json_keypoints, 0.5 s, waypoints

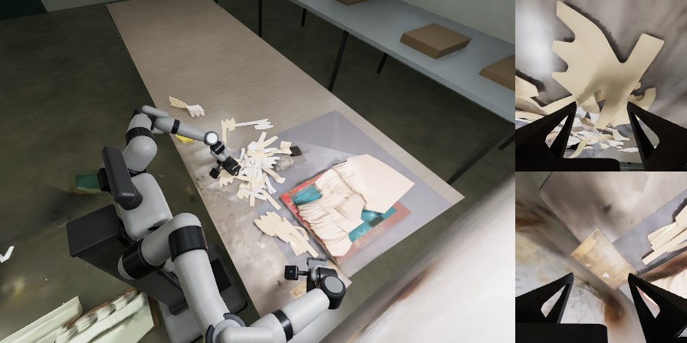R 382 -412 138, -1 0 -100, 63 78 0, 89. L 402 266 23, 22 3 -97, -24 97 -3, 80. Camera 108 -475 1046, 32 52 -80, 86 -52 1
{"right": {"points": [382.7, -412.1, 257.8, 347.2, -454.0, 138.0, 416.2, -369.4, 137.7]}, "left": {"points": [375.5, 262.3, 140.4, 390.0, 314.6, 22.2, 414.4, 217.2, 24.8]}}

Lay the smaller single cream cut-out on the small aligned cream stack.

{"right": {"points": [382.6, -411.9, 257.9, 347.0, -453.8, 138.1, 416.1, -369.3, 137.7]}, "left": {"points": [377.9, 260.7, 138.7, 393.3, 312.6, 20.3, 418.2, 214.9, 23.6]}}
